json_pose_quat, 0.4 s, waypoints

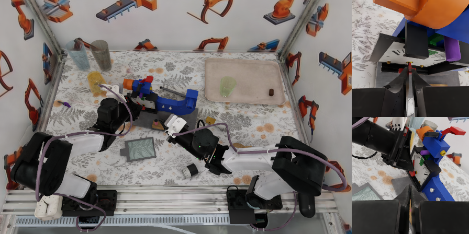R 233 38 202, 63 77 2, 73 -61 31, 0. L 353 138 111, 86 -38 -33, -19 -85 49, 4. Camera -172 7 954, 49 -2 -87, -1 -100 2
{"right": {"position": [0.233, 0.038, 0.202], "rotation": [0.202, -0.579, -0.395, -0.684], "gripper": 0.000}, "left": {"position": [0.353, 0.138, 0.111], "rotation": [0.269, 0.814, 0.053, 0.512], "gripper": 0.004}}

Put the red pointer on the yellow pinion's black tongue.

{"right": {"rotation": [0.201, -0.579, -0.395, -0.684]}, "left": {"position": [0.355, 0.139, 0.111], "rotation": [0.274, 0.809, 0.056, 0.517], "gripper": 0.000}}
